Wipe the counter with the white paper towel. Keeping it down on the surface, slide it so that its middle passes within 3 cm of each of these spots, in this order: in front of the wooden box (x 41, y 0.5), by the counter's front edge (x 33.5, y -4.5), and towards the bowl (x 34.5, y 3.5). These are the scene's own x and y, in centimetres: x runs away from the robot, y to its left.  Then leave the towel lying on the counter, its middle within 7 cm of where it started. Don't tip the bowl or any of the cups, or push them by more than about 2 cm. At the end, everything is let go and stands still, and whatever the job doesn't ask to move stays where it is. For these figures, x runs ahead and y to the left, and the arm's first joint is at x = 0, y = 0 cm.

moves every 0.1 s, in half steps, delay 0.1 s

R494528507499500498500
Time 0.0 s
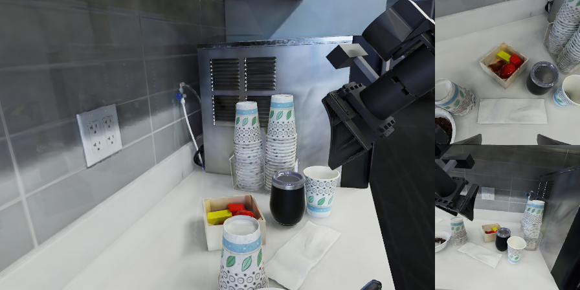C518 R549546365445568549568502573073

R487556516497500497500
R487562516
R487588516493500492500
R482600520492500490500
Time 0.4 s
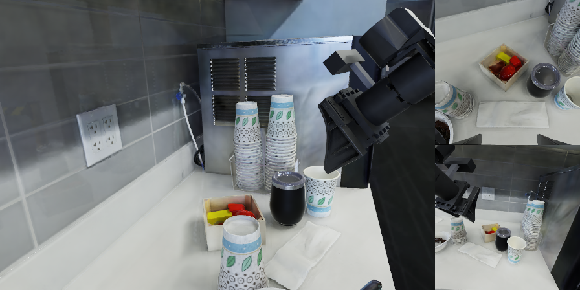C518 R547549367445567550568502573073

R481608522492500490500
R479612523492500490500
R479610525492500490500
R478606527495500491500
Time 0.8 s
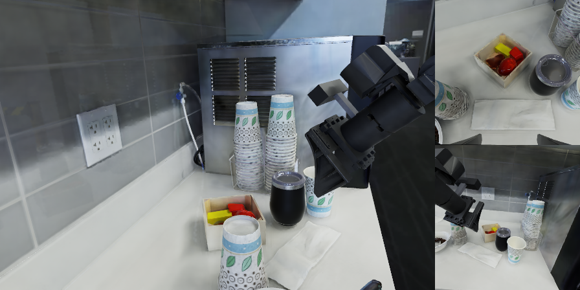C518 R544563370447571547568502573073

R480608527495500491500
R484606525495500491500
R489596521495500493500
R494580517496500495500
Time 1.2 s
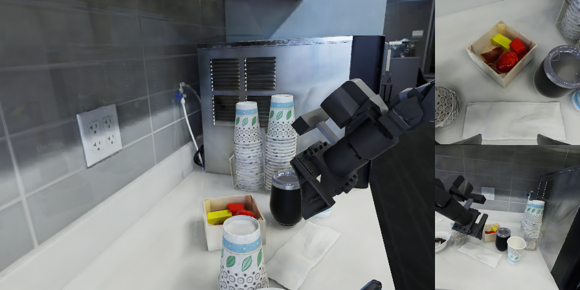C518 R540576373449573546568502573073

R497570514498500494500
R498562511496500495500
R501562508495500493500
R506564504495500491500
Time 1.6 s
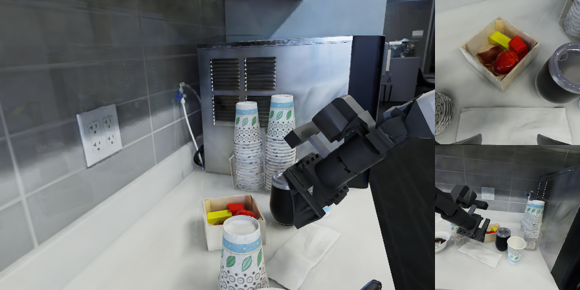C518 R538580376449572546568502573073

R509562501494500489500
R513560500492500490500
R513560500492500490500
R512560498492500490500
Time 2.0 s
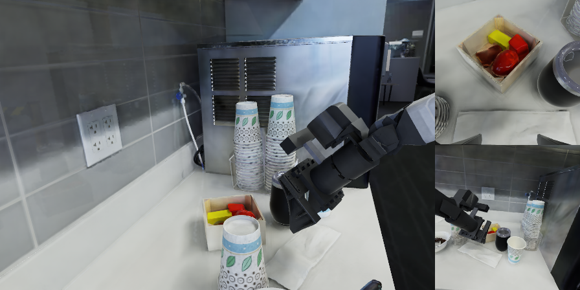C518 R536584377449572546569502573073

R514558497492500490500
R517554494492500490500
R519548493494500489500
R518544491494500489500
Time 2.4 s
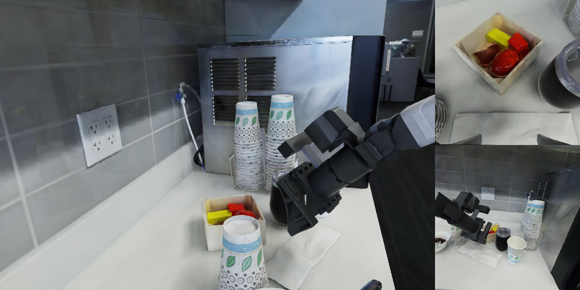C518 R536585378449572546569502573073

R518544491492500490500
R518546491492500490500
R518540491492500490500
R513526495495500493500
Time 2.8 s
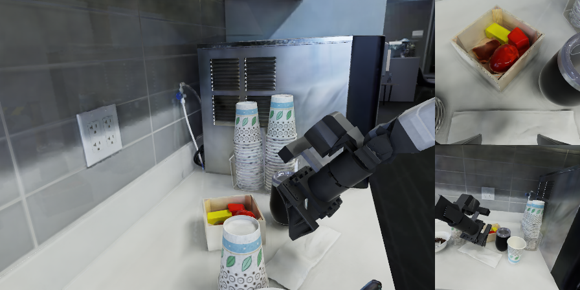C518 R537590377451575544569502572073

R506508500
hold
hold
hold
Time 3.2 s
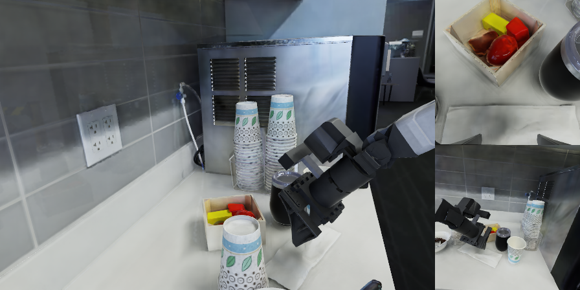C518 R538591377452576544569501573073

hold
R497512503
R495524508
R495536510
R495542510
R494540507
R490534508
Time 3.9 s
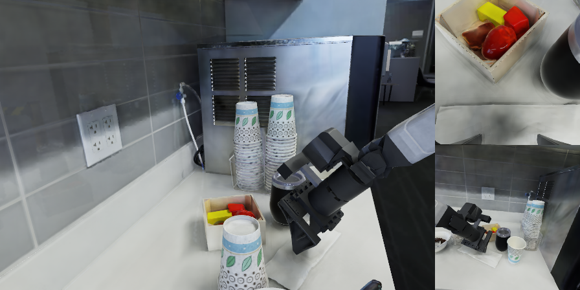C518 R538598378454578543569501572073

R494530502504498505500
R501528497504498505500
R499518492504502505500
R502518482500508500500
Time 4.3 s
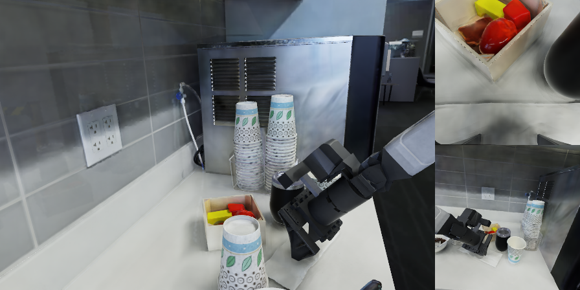C518 R537601378451574546569501573073

R504518471497508497500
R505520462493508494500
R505520457492506495500
R504522454491504493500
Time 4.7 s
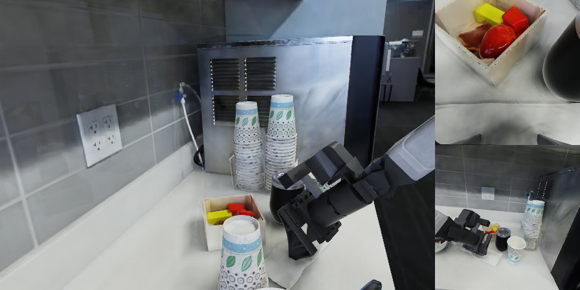C518 R536601378451572549571501571073

R521522454488500492500
R538524454488498492500
R560524454488496490500
R575526455488492490500
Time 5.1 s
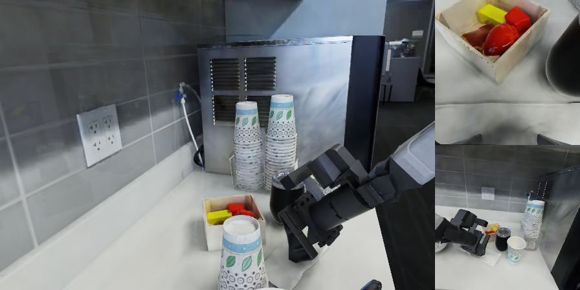C518 R538601375450571550571501570073

R586526455488490490500
R595526456489488487500
R592528455489486487500
R588528454489486487500
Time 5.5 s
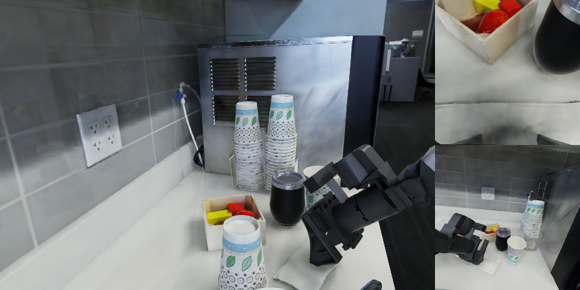C518 R549601373448570548569501572073

R578528456489486487500
R569530455487486488500
R540528453486486486500
R516528447486488486500
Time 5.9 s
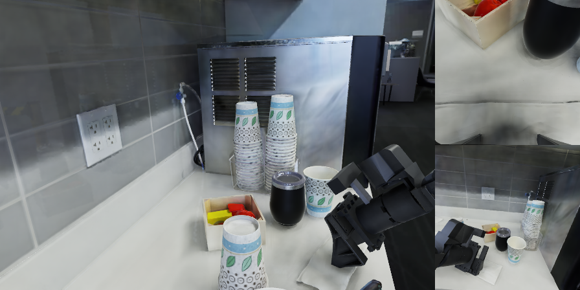C518 R557601371446570547566501575073

R496528437486488486500
R484528429486486486500
R476528424486486486500
R474528424484490487500
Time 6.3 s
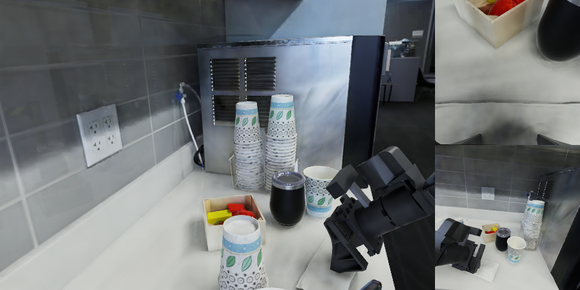C518 R552601366442570543559500580073

R476530430484494487500
R476528436486496486500
R482528445486498486500
R486528452486500486500
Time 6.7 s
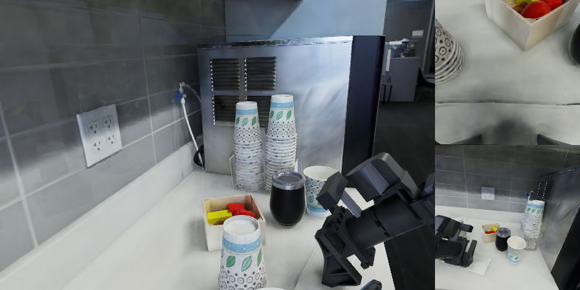C518 R545601359440570539554500584073

R500528477486502486500
R509528496488502485500
R514528520488502485500
R514528533488502485500
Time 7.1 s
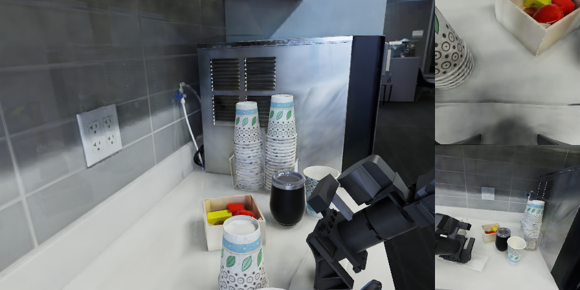C518 R542601359439570538554501584073

R519528544488500485500
R521528545490498485500
R520528535490496485500
R520528525488496485500
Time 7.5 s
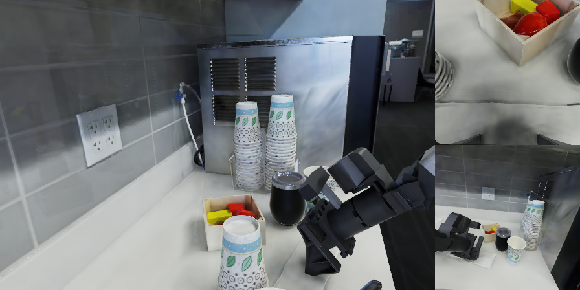C518 R541601370440570539555501583073

R519524506487496483500
R520518490487496483500
R522500483487498483500
R522482483488498485500
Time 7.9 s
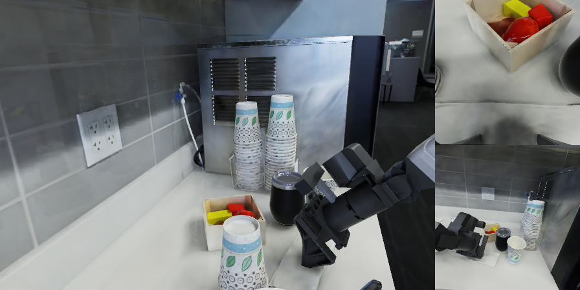C518 R541601373440571538554501584073

R525452480489500487500
R526422479492500490500
R528388479496500495500
R529366481
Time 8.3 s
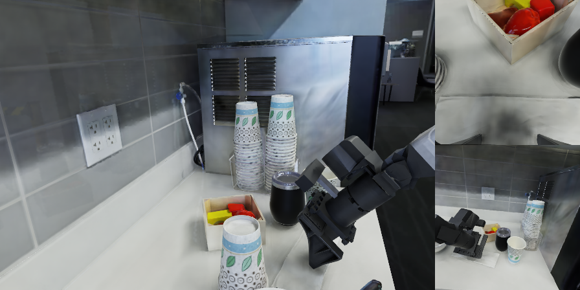C518 R544595370444576534554502584073

R535372478
R540390470
R534434470493498494500
R526466471491498493500
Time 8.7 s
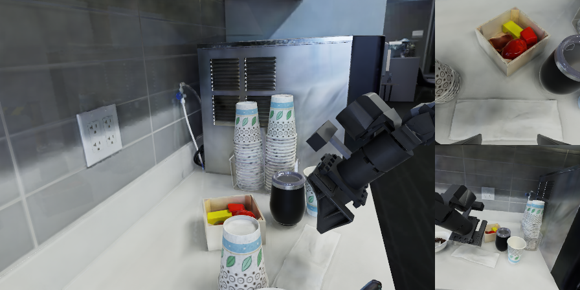C518 R547578370443573538555500584073

R517486477492498495500
R511484483495498498500
R505478490
R501476491
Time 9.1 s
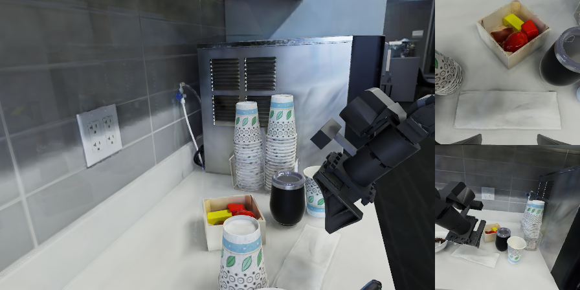C518 R550578368446576535555501584073

R498476494
R496476500
R496484500
R497496499
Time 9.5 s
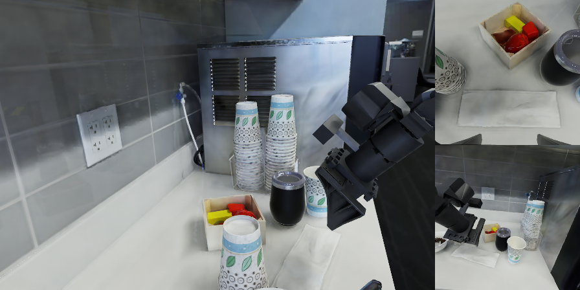C518 R550575367444575535554501584073

hold
R499504498
hold
hold
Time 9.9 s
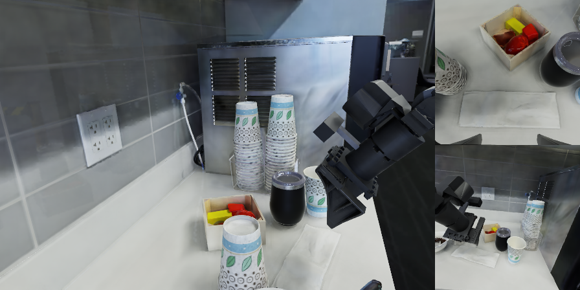C518 R550575367444576535554501584073

hold
hold
hold
hold
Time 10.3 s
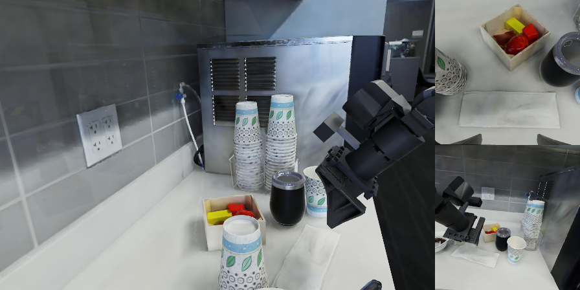C518 R550575367444576535554501584073

hold
hold
hold
hold
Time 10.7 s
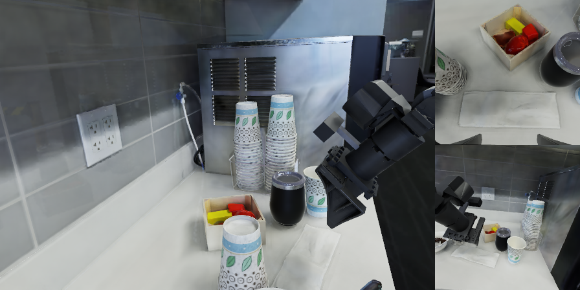C518 R550575367444576535554501584073

done
